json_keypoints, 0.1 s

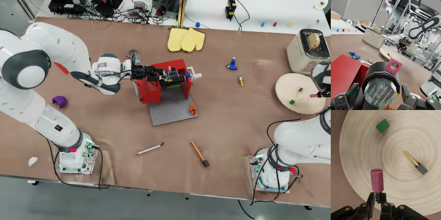R 393 -833 111, -5 -21 -98, 98 19 -9, 12. L 355 80 244, 18 -96 -21, -84 -26 47, 72. Camera -283 28 1110, 44 3 -90, 9 -100 1
{"right": {"points": [398.9, -808.0, 227.8, 377.1, -836.0, 112.1, 408.4, -829.9, 109.1]}, "left": {"points": [333.3, 195.5, 269.5, 315.9, 68.3, 265.9, 393.5, 92.1, 222.6]}}

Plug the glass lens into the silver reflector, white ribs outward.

{"right": {"points": [398.9, -808.1, 227.8, 382.9, -835.0, 111.5, 402.6, -831.1, 109.7]}, "left": {"points": [333.0, 198.6, 267.6, 315.5, 71.3, 264.3, 392.1, 95.5, 218.6]}}
